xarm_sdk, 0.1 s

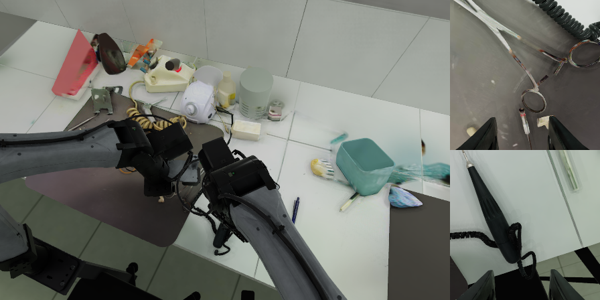R 246 -91 135, 6 -3 -100, -34 -94 1, 41. L 286 122 51, 8 -5 -100, -88 -47 -4, 38. Camera 101 -119 720, 45 18 -88, 38 -93 0
right.set_servo_cartesian([246.3, -90.6, 135.3, 179.4, -3.9, -19.7])
right.set_gripper_position(351)
left.set_servo_cartesian([285.6, 121.6, 50.7, -177.6, -4.7, -62.3])
left.set_gripper_position(328)

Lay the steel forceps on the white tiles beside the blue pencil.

right.set_servo_cartesian([246.2, -90.9, 135.0, 179.3, -3.9, -19.7])
right.set_gripper_position(355)
left.set_servo_cartesian([286.2, 119.4, 46.0, -177.5, -4.0, -63.0])
left.set_gripper_position(337)
